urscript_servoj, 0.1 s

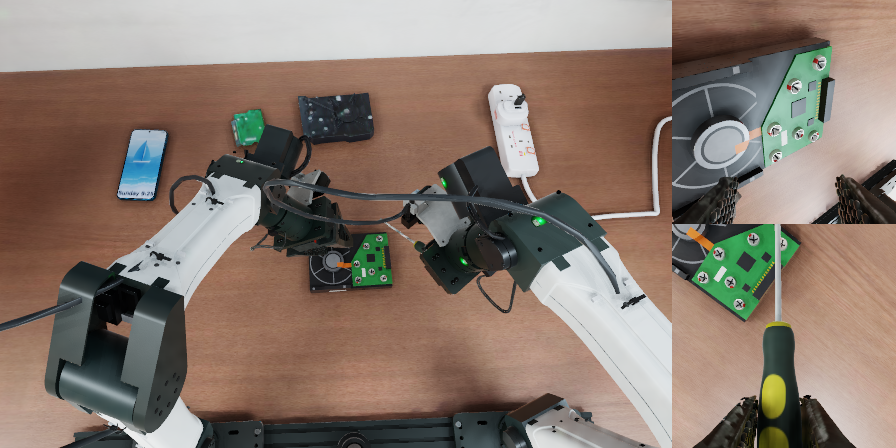R joints 23 78 66 -64 -5 -14, 251 -126 164, 19 17 -97, 61 -79 -2, 19. L joints -21 108 74 -49 36 -22, 305 27 93, -11 -59 -80, 1 -81 59, 50. Camera 69 25 788, 36 0 -93, -4 -100 -1
servoj([0.4013, 1.3635, 1.1518, -1.1092, -0.0927, -0.2385]) # right
rq_move(201) # right
servoj([-0.3713, 1.8797, 1.2905, -0.8527, 0.6238, -0.3873]) # left
rq_move(116) # left

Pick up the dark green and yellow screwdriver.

servoj([0.4720, 1.4151, 1.2085, -1.0898, -0.0499, -0.1480]) # right
rq_move(255) # right
servoj([-0.3344, 1.7631, 1.1920, -0.7220, 0.7374, -0.6587]) # left
rq_move(124) # left
